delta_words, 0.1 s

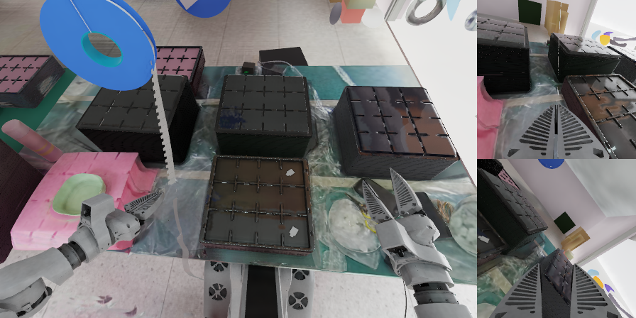R 336 504 234, 7 20 98, 63 -77 11, 58. L -275 601 243, 41 54 73, 91 -19 -37, 1. Camera 780, -4 85 52, 100 5 0

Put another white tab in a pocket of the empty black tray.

R right 0 tipaway 0 open 1 L up 1 near 7 tipaway 0 close 1
